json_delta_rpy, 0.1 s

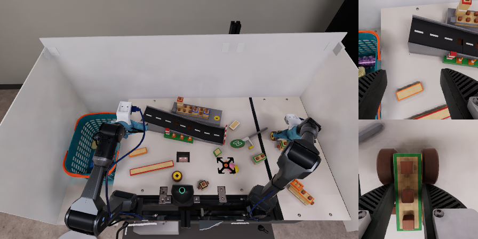R 314 -489 53, 28 -1 -96, 0 -100 1, 33. L 282 252 258, 63 -5 -77, -9 -100 -1, 68. Camera -196 35 1006, 56 2 -83, 0 -100 -2

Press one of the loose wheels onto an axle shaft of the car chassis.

{"right": {"rotation": {"roll": 0.3, "pitch": 0.0, "yaw": 0.0}, "grip": 0.52}}
